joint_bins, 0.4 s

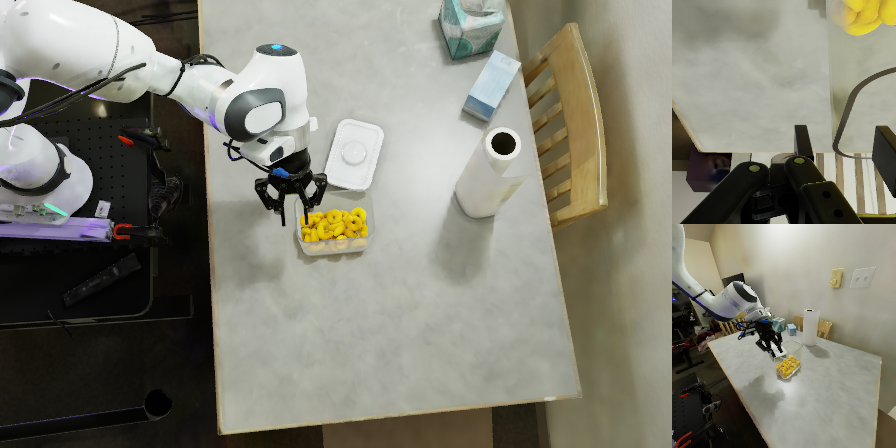R joints -21 12 17 -130 -57 127 126, 512 -166 167, -1 -62 -79, 100 -1 0, 40. Camera 561 -501 1379, 2 25 -97, 99 -10 0

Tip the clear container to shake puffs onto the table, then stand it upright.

128 135 126 129 121 131 134 117
